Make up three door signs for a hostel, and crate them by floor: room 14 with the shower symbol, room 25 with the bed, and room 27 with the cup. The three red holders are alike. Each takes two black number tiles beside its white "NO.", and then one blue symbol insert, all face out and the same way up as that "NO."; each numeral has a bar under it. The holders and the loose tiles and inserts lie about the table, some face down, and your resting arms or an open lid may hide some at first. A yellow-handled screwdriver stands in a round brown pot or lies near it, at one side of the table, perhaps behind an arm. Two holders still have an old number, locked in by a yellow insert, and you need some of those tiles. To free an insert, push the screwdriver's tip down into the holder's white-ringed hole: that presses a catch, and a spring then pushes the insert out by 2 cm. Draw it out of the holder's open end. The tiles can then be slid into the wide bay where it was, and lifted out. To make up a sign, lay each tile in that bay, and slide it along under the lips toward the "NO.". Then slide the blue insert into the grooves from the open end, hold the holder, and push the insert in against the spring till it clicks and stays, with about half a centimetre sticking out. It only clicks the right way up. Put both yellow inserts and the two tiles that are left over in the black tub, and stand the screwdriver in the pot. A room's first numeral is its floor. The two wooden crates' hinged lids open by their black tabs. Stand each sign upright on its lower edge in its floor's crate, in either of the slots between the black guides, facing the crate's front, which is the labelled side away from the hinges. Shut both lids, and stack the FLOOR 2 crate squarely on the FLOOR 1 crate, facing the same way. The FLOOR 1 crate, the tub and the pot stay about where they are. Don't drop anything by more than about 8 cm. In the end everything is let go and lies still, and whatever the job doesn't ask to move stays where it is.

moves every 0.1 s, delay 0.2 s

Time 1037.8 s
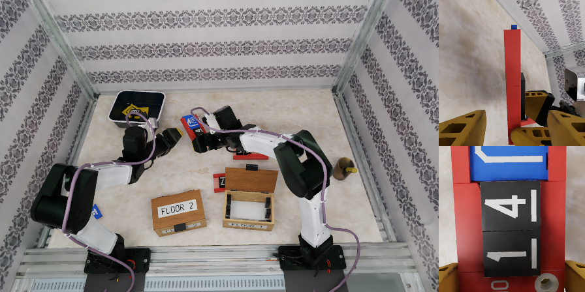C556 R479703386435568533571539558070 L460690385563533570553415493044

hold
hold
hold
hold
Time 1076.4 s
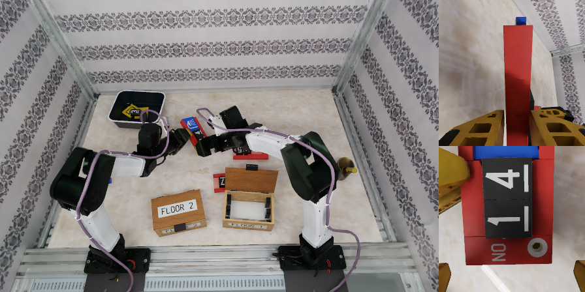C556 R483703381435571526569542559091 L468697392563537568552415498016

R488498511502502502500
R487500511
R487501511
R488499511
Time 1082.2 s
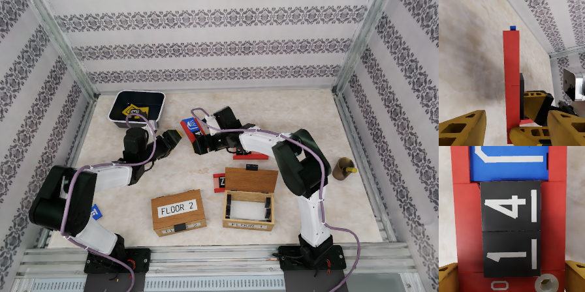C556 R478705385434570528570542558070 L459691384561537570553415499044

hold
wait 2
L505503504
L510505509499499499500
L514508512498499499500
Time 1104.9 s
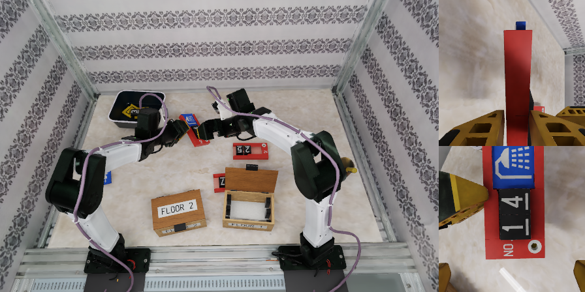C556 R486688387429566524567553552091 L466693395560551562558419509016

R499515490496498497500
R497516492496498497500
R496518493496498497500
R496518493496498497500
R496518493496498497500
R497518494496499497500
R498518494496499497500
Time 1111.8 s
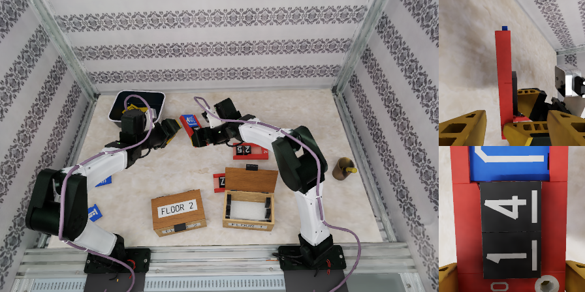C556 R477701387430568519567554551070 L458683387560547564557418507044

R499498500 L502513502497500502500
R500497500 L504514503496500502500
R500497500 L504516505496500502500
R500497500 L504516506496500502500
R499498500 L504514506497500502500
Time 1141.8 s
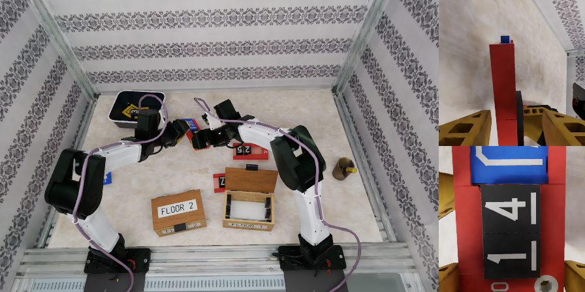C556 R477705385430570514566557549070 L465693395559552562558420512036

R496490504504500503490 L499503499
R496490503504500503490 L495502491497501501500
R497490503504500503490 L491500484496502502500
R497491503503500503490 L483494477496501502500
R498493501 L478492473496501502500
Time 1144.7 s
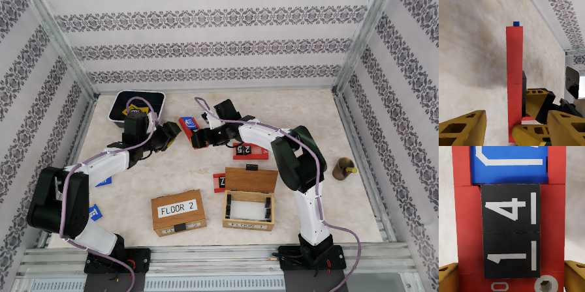C556 R476702386428567517565557551070 L458688387558552563559420513044

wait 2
L505502505
L510505510
L514508513
L514505515500500499500
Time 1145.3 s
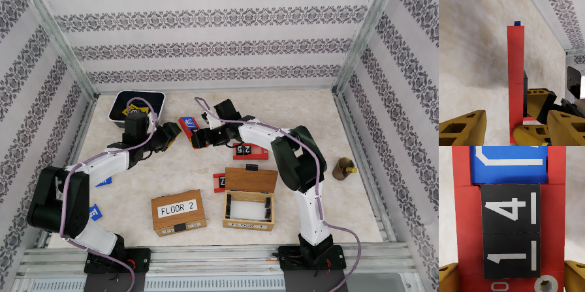C556 R476702386428567517565557551070 L459690387558553562559421513044

L512496517502499498500
L511489518503499497500
L509485516504499497500
L508487514503499497500
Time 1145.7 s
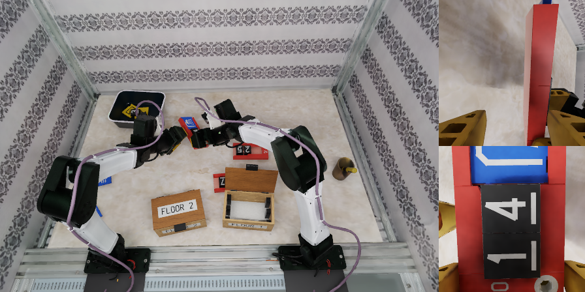C556 R476702386428567517565557551070 L462697388557556559561422515044

L508489513502498497500
L508491514501498497500
L509492514501499497500
L508491513501499497500
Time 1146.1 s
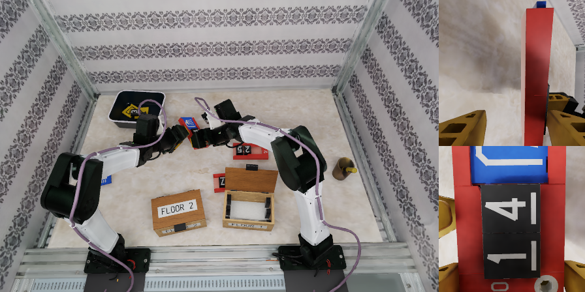C556 R476702386428567516565557550070 L464697390558556559561422514044

R497499499 L506490512501498497500
R495499497 L504490510501498497500
R495499497 L504490509501498497500
R495499497 L504490509501498497500
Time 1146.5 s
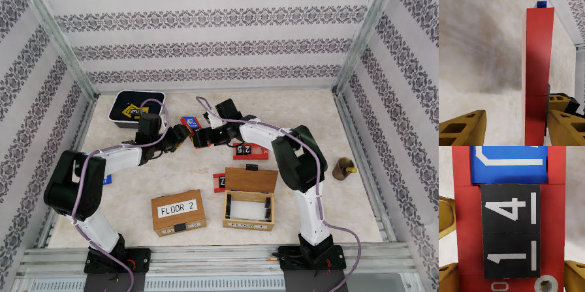C556 R477703387429568517566556550070 L465697391558556559561422513044

R495499497 L504489509501498497500
R495499497 L503490509502498498500
R495499497 L502491507
R500499502 L500495502
R506500508
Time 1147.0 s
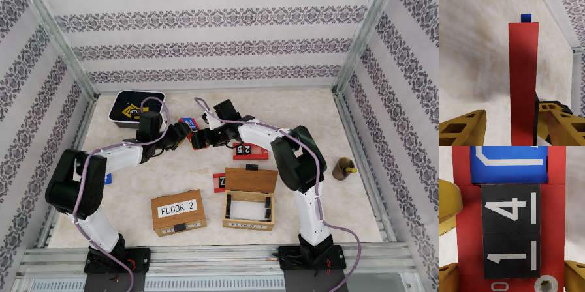C556 R475702384427567514563558551070 L466695393558554561559421513044

R507501509502502499490
R505501508
R505501507
R504500506
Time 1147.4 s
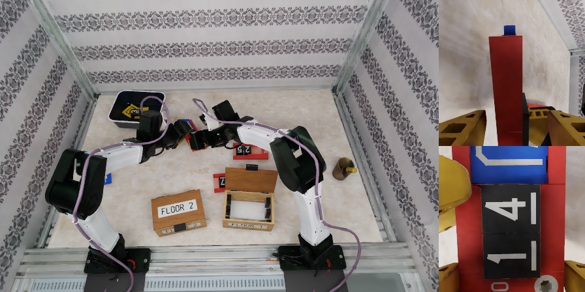C556 R474702384427567514563558552070 L466695393558554561559421513044

R503500505
R501500503
R500500502
R500500502
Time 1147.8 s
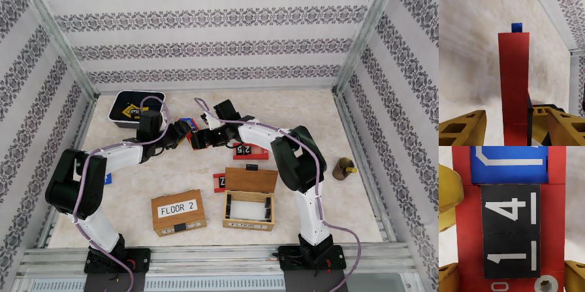C556 R475702385427567515564557552070 L466695393558554561559421513044

R500500502 L499500497499500500500
L497500495498499500500
L498500494
L498500495
L498500495
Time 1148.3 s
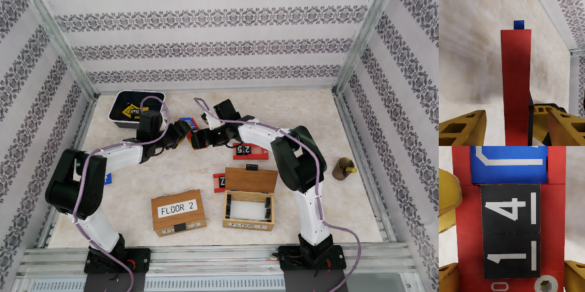C556 R476702385428567516564557552070 L466695393558554561559421514044

L498499495
L498499495
L498499495
L498500496
L498502496
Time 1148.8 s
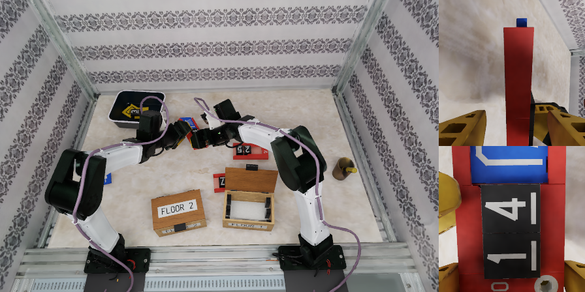C556 R476702385428567516564557552070 L466695393558554561559421514044

L499505496
L499505497
L500503499
hold
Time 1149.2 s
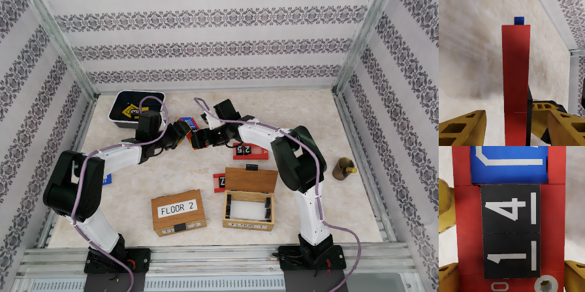C556 R476702385428567516564557552070 L465695392557555561559421515044

hold
hold
L500500500501500500464
L500500500501500500464
L500500501501500500482
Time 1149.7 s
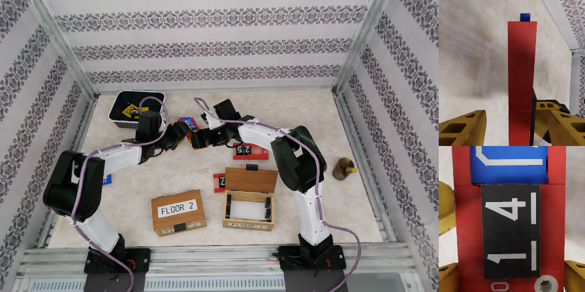C556 R476702385428567516564557552070 L465695392557555561559421515035

L499501501500500500493
L499501501500500500493
L500501501500500500493
L499501501
L499500501
R500500500500500500522 L500501501
R500500500500500500522 L500500501
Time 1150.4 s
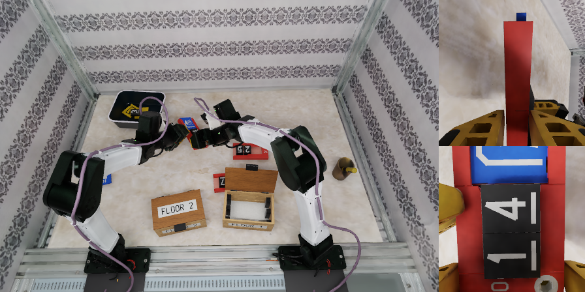C556 R476702385428567516564557552070 L465695392558554561559421515016

R500501499499500500515 L500500501
R502506496497500498500 L501497502
R503508494496500498500 L501496503
R503508494496500498500 L502496503
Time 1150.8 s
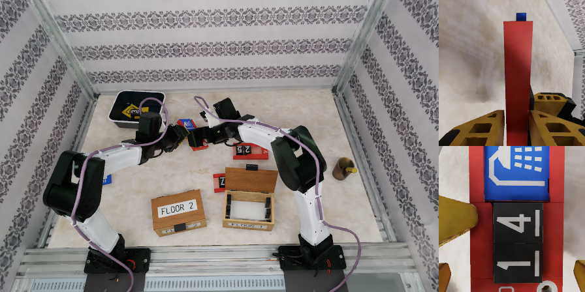C556 R475700387426565518563556554091 L465696391556556561560422517016

R512504492495500497500 L502496503
R520501488494499496500 L502496503
R527493486494499497500 L501496503
R531484485495499498500 L501496503
R529477483496499499500 L502496502
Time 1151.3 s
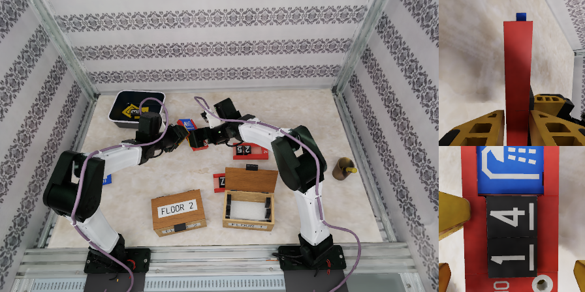C556 R478702387428568516565556552091 L465696391556556561560422517016

R522479482497498500500 L502496502
R517484483496498500500 L502496502
R515491484495498500500 L501496502
R514496486494498500500 L502497502
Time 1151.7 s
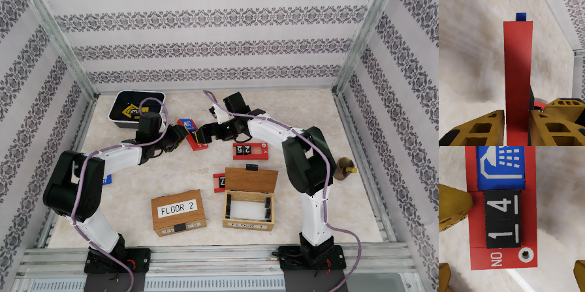C556 R484694386428567518565556552091 L465696392557556561560421517016

R508498487496498500500 L501497501
R502498488497498500500 L501498501
R498499488497498500500 L501498501
R497501489498498500500 L501498501
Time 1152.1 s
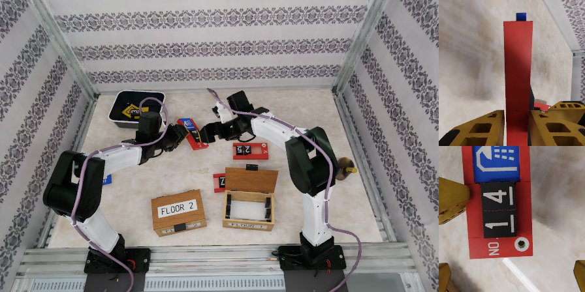C556 R486695386429568516565557550091 L465696392557555561559421516016

R494502489 L501498501
R494502489 L501498501
R495502490 L502498501
R497502491 L501499500
R498502492
R498502493
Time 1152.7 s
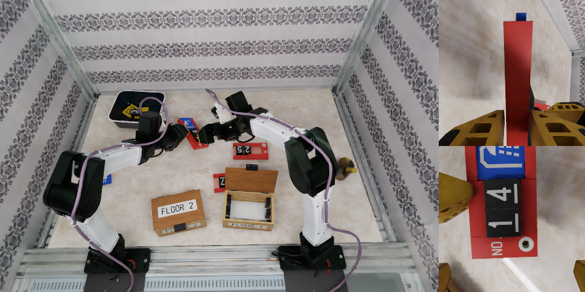C556 R485695385429568515565557551091 L465695392557555561559421515016

R498502493
R498502493
R499502493
R500502495
R501501497
R500498499
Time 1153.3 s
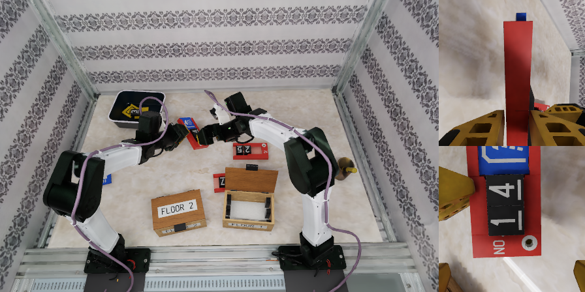C556 R485695384429569514565557551091 L465695392557554561559421515016

R500498499
R500497499
R500497499
R500497499
R500497499
R500497500
R500497500
R500498500
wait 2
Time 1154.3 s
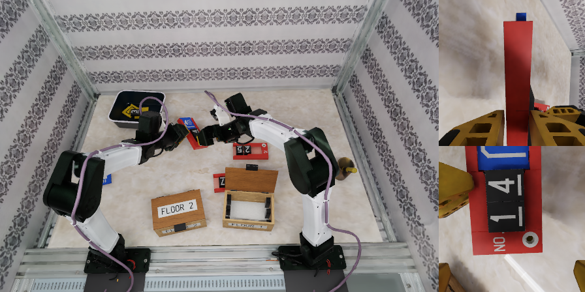C556 R485695383428569514565557550091 L465695392557554561559421515016

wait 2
R493503503501500501500
R487505507503501502500
R482509507503500502500
R481513508
R484518509
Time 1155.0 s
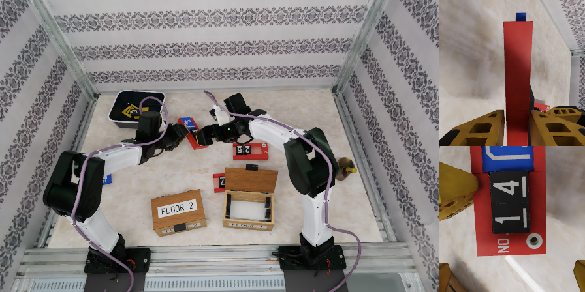C556 R483695383428568514564558551091 L465695392557554561559421515016

R487522511
R490524511
R491525511
R491524511500501498500
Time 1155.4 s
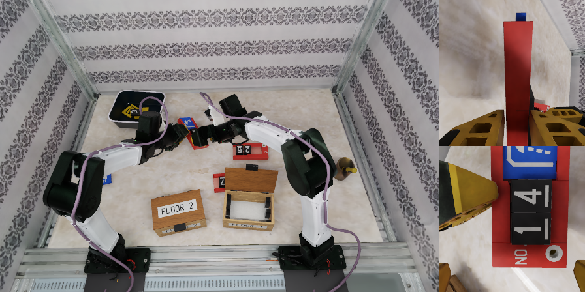C556 R479694382426565514561558553091 L465695392557554561559421515016

R491524512
R491525511500501497500
R492522512500501497500
R493517512
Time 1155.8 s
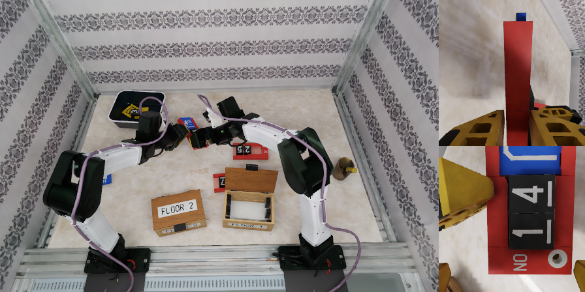C556 R477698382426566512561559552091 L465695392557554561559421515016

R494514513502502498500
R495515512501502498500
R495515512501502498500
R496515512501502498500
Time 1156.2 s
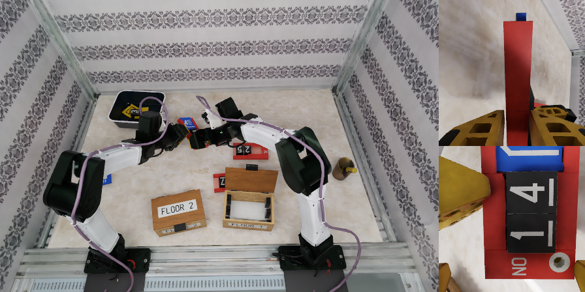C556 R476698382426566512561559552091 L465695392557555561559421515016

R497515510
R498513506
R500509503
R500500503
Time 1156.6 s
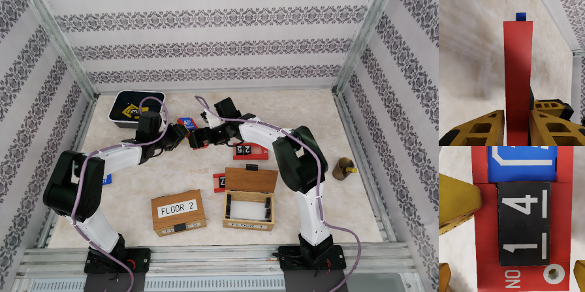C556 R475702384427567513563558552091 L465695392557555561560421515016

R500494503
R500494502
R500495501
R500495501
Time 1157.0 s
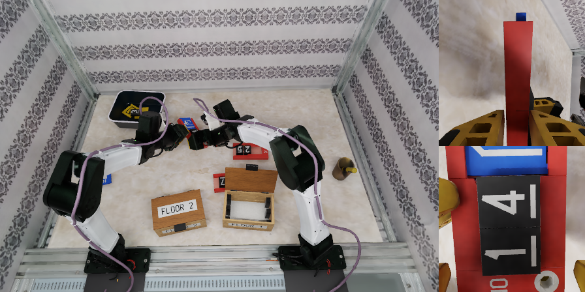C556 R475703385428568513564558551091 L465695392557555561560421515016

R501496501
R501496500
R501497500
R501497500
R501497500
R501497500501500500469
R501497500501500500469
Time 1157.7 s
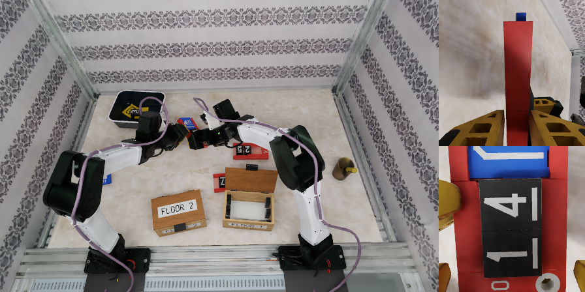C556 R475703385428568513563558552091 L465695392557555561559421515016

R501497500501500500484
R501497500501500500490
R500497500501500500490
R501497500501500500490
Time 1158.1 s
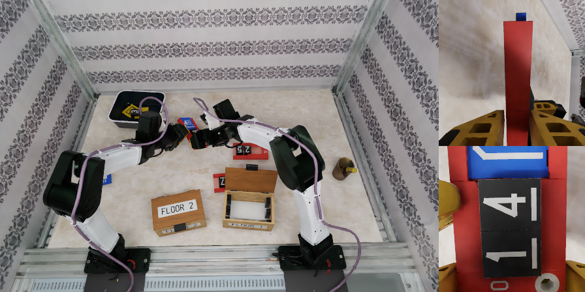C556 R475703385428568514564557552070 L465695392557555561559421515016

R501497500
R501497500
R501497500 L500500500500500500522
R500497500 L500501500500500500522
R500497499 L500501500500499500515
R500497498 L499504498
R499497498 L498506497497499501500
